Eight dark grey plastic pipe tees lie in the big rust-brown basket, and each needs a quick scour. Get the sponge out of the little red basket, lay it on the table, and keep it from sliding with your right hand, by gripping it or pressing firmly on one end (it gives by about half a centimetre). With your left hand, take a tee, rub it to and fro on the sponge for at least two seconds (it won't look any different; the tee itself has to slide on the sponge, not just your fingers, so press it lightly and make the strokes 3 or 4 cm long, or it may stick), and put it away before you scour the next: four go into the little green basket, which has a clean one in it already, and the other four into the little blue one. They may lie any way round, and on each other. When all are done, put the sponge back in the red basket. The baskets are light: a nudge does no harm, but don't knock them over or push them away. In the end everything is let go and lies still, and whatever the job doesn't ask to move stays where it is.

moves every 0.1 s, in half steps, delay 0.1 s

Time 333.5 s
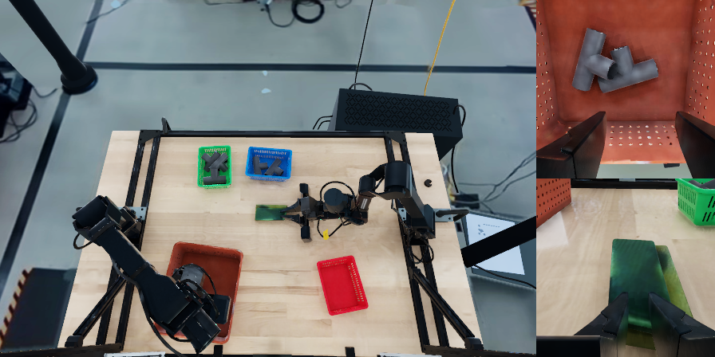C565 R509752338404529501501499600013 L455725265502600505598499482044

R504510501 L509540507495570497500
R504510499 L509540507495568497500
R504510499 L509540507495568497500
R504510499 L509540507495570497500
R504510501 L507540507497568496500
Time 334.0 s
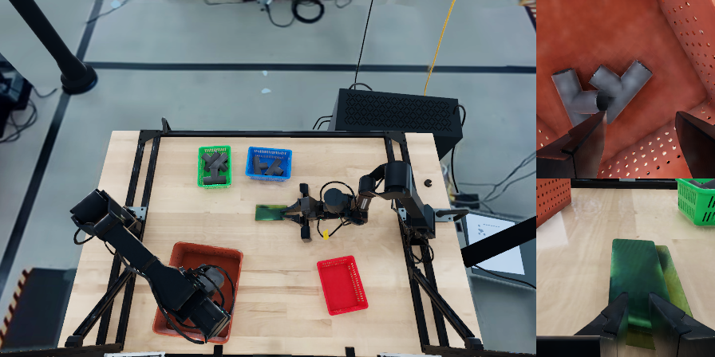C565 R509752338404529501501499600013 L457735267504600497571494430044

R504510499 L507540505497566496500
R504510501 L507540505496566499500
R504510499 L509542503496554499500
R504510501 L506548501498542498500
R504510499 L504550497500522498500
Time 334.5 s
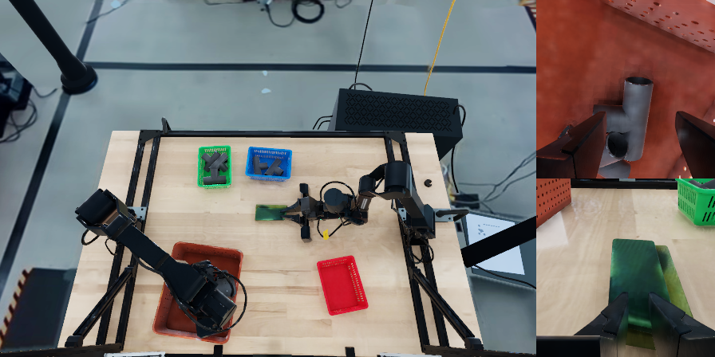C565 R509752338404529501501499600013 L459745268502599490525490404044

R504510499 L503552495500510500500
R504510499 L501542496
R504512499 L502534498
R504510499 L500518498498500500460
R504510499 L500508498498500500460
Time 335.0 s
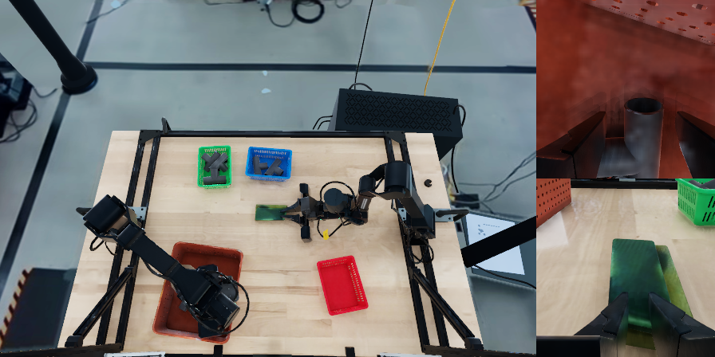C565 R509752338404529501501499600013 L460755267502599490518490402038

R504510499 L500504500500500500468
R504510501 L500502500500500500478
R504510501 L500502500500500500478
R504510499 L498500500500500500478
R504510499
R504510499
R504510499
R504510501
R504510499 L498480500
R504510499 L498458502
R504510499 L500424502
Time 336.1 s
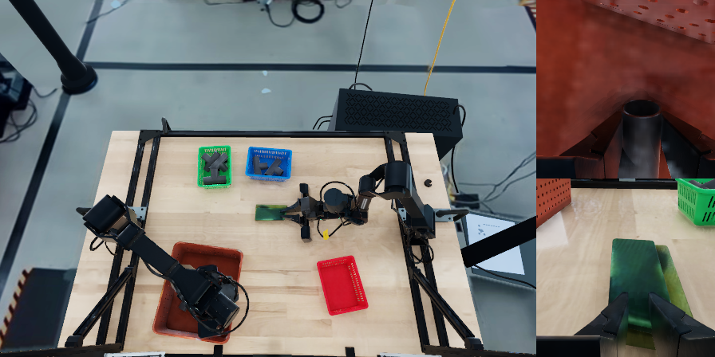C565 R509752338404529501501499600013 L459754267502599489518489402023

R504510499 L498404502
R504510499 L507402515500498500490
R504510499 L514410532500494500490
R504510499 L529438564500490502490
R504510501 L543464584500488502490
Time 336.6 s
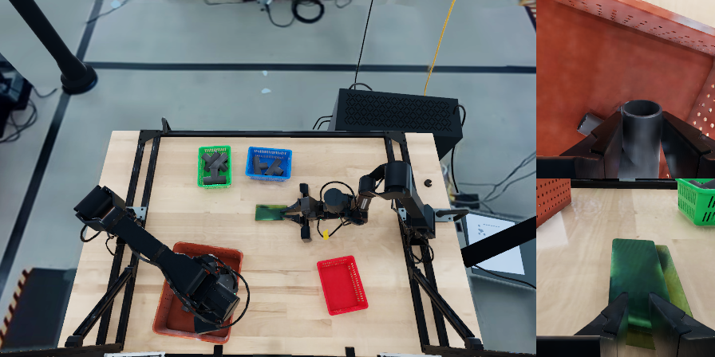C565 R509752338404529501501499600013 L462733271501599490521490403023

R504512499 L552486605503484504490
R504510499 L555494610501484504490
R504510499 L557498618501482504490
R504510499 L557498618501482504490
R504510499 L556500616503482504490
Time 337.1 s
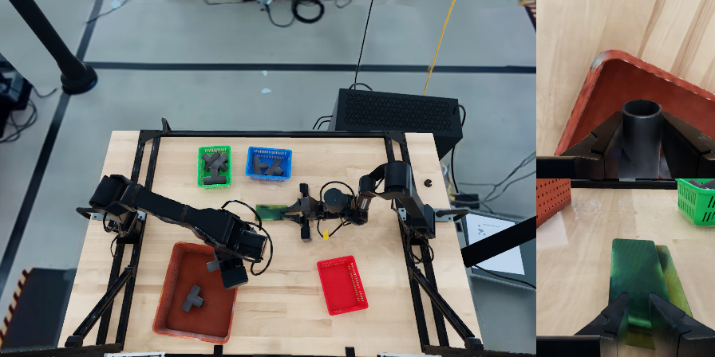C565 R509752338404529501501499600013 L475730298499600490535491407023

R504510499 L556500616502484502490
R504510499 L553506609500486502490
R504510499 L550514601500486502490
R504510499 L543532586500490502490
R504510499 L539546575500494502490
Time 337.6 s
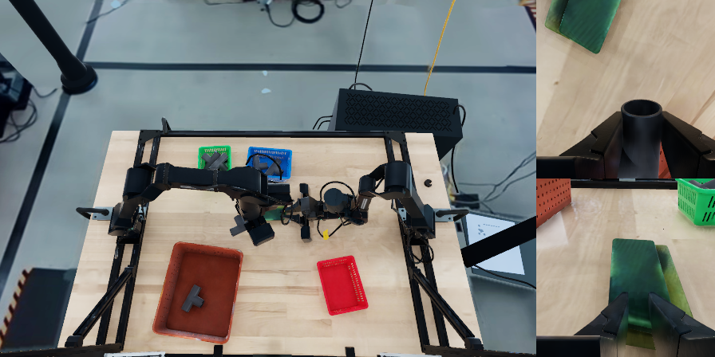C565 R509752338404529501501499600013 L488733325498600491547493412023

R504510499 L532556559
R504512499 L530560556502496500490
R504510499 L522556543
R504510499 L518550532
R504510499 L509538515
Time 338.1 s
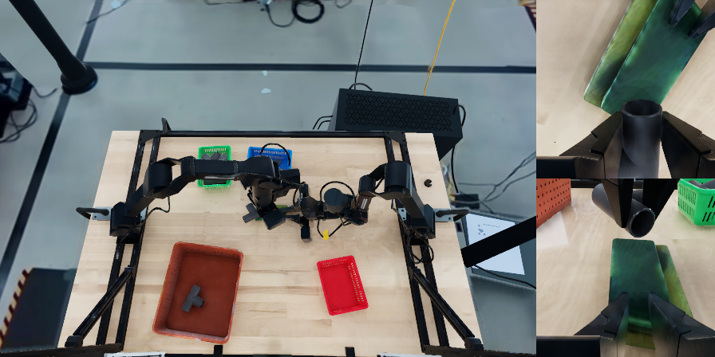C565 R509752338404529501501499600013 L495747338498600491550493414023

R504510499 L505530507
R504510499 L502516500
R504510499 L500504500
R504510499
R504510499
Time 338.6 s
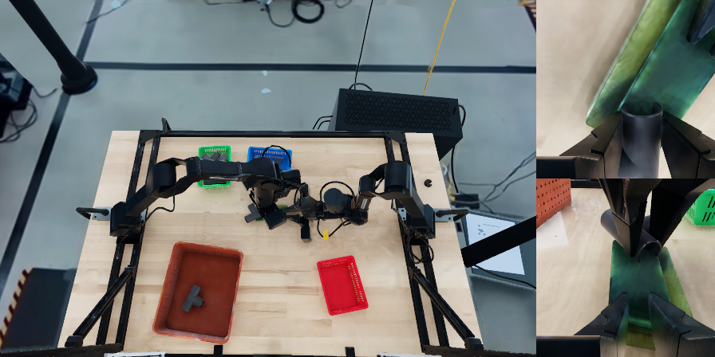C565 R509752338404529501501499600013 L495751340498600491550493414023

R504510499
R504510499
R504512499
R504510499
R504510499 L490506500
R504512499 L476512500
R504512499 L471510499
R504510501 L473506498
R504510501 L490504500
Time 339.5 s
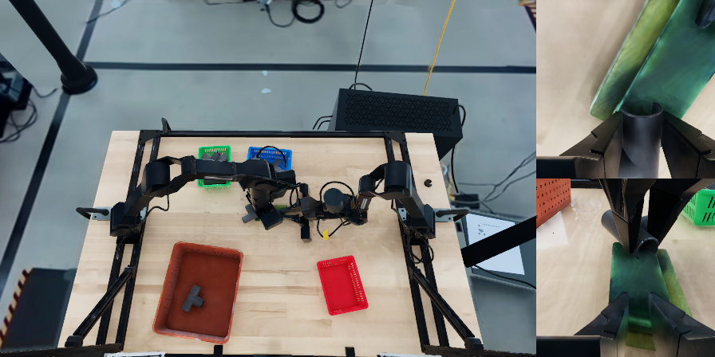C565 R509752338404528502501499600013 L493752340500600491550492414023

R504510499 L508502501
R504510499 L520502501
R504510499 L528500499
R504510499 L535500502
R504510499 L535498500
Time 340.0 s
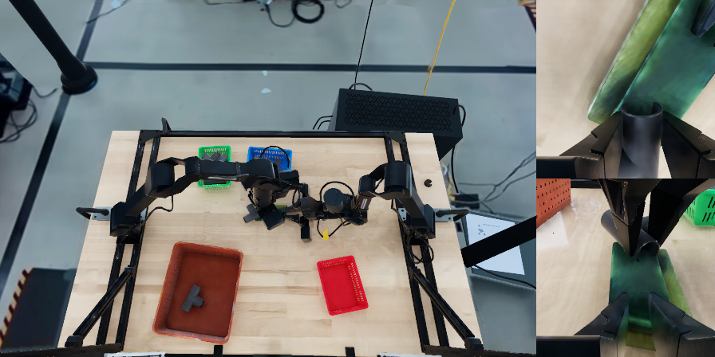C565 R509752338404529502501499600013 L495752340498600491550493413023

R504510499 L529498501
R504510499 L525500502
R504510499 L504502499
R504510499 L488500500
R504510499 L476502500
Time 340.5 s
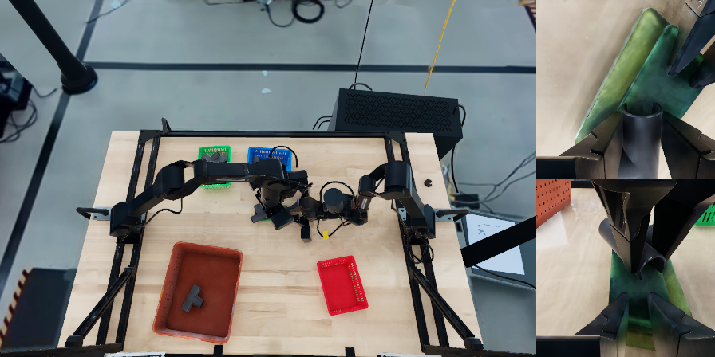C565 R509752338404529501501499600013 L500752340499600491550493413023

R504510499 L470502501
R504510499 L465502500
R504510501 L465502498
R504510499 L471502499
R504510499 L476502500
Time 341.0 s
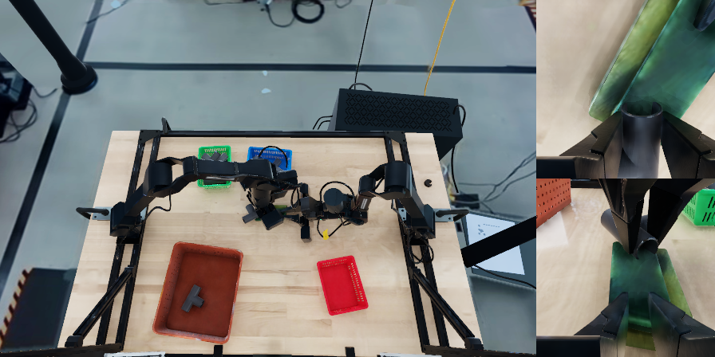C565 R509752338404529501501499600013 L493752339498600491550493414023

R504510499 L494502501
R504510499 L512500500
R504510499 L526498500
R504510499 L531500503
R504510499 L533500501
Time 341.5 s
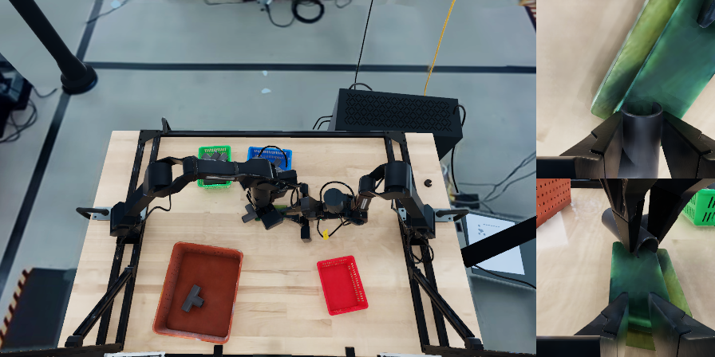C565 R509752338404529501501499600013 L494752340498600491550493413023

R504510499 L535498500
R504510499 L531498501
R504510499 L522500500
R504510499 L504502501
R504510501 L488502500
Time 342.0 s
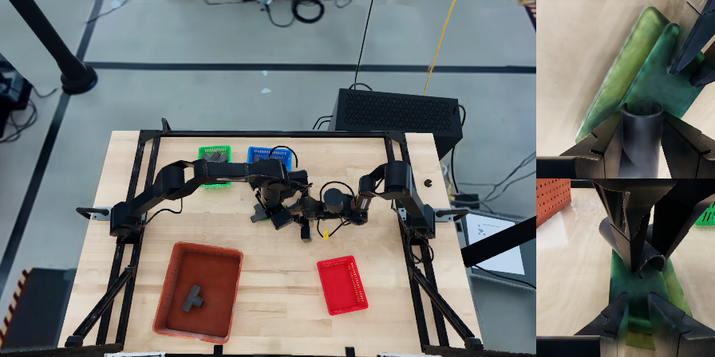C565 R509752338404529501501499600013 L500752340498600491550493413023

R504510499 L474502500
R504510499 L469502499
R504510499 L478504500
R504510501 L484502499
R504510499 L484502501
